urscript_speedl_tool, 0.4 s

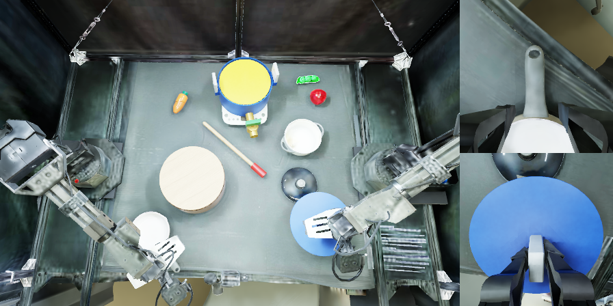R 253 820 49, 0 100 -1, 99 0 16, 16. L -192 863 -42, 0 100 0, -78 1 -63, 42. Camera 924, 0 96 29, 100 0 0

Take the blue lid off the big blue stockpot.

speedl(in_tool([-0.083, 0.023, 0.079, 0.00, 0.00, 0.00]), a=5) # right
rq_move(255) # right
speedl(in_tool([0.000, 0.000, 0.000, 0.00, 0.00, 0.00]), a=5) # left
rq_move(79) # left
